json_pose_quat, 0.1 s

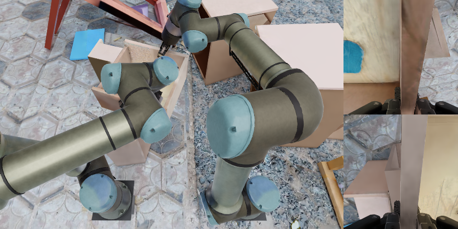R 588 80 544, 14 36 -92, -94 34 -1, 17. L 332 220 553, 20 57 -80, -94 34 1, 17. Camera -98 28 1207, 49 0 -87, 0 -100 0
{"right": {"position": [0.588, 0.080, 0.544], "rotation": [0.164, -0.564, 0.802, 0.112], "gripper": 0.017}, "left": {"position": [0.332, 0.220, 0.553], "rotation": [0.259, -0.543, 0.777, 0.185], "gripper": 0.017}}

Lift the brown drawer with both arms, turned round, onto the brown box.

{"right": {"position": [0.578, 0.148, 0.528], "rotation": [0.151, -0.647, 0.735, 0.133], "gripper": 0.000}, "left": {"position": [0.296, 0.230, 0.539], "rotation": [0.237, -0.625, 0.713, 0.211], "gripper": 0.000}}
